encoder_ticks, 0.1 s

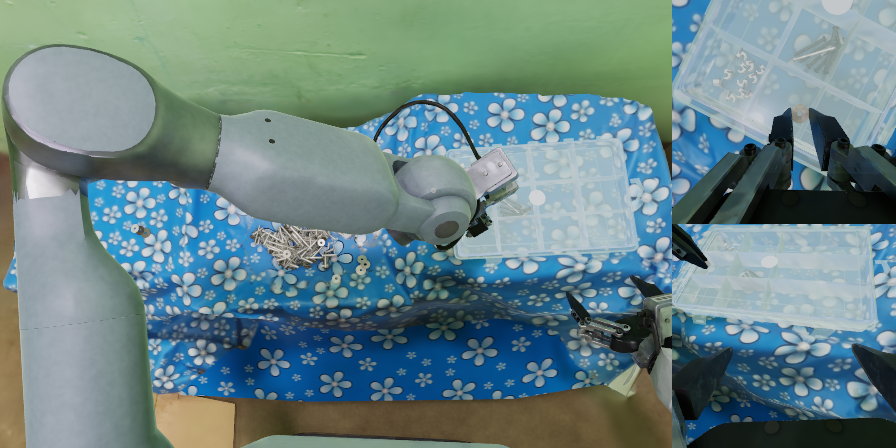R joints -123 69 70 135 29 -28 -29, 294 -329 105, 78 22 -59, 26 -97 -3, 101. L joints 138 82 -88 -102 -126 28 -31, 422 -156 93, 28 -34 -90, -86 -50 -8, 16. Camera 140 2 873, 31 9 -95, 2 -100 -9
653,2834,2844,3589,2376,1724,1715,101,3621,2981,1046,883,620,2362,1697,16

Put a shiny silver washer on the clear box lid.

653,2834,2844,3589,2376,1724,1715,101,3622,2982,1047,884,621,2360,1698,31
